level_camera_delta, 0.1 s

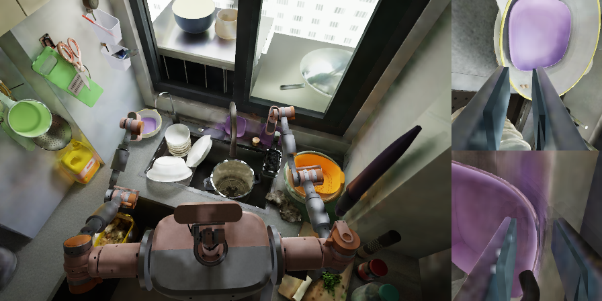R 277 1184 980, 9 87 49, 20 -50 84, 23. L -457 1162 921, -3 84 55, -6 -55 83, 14. Camera 1507, 1 83 56, 100 -2 0

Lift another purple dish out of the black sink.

R501509505500500500499 L499497499500499500498
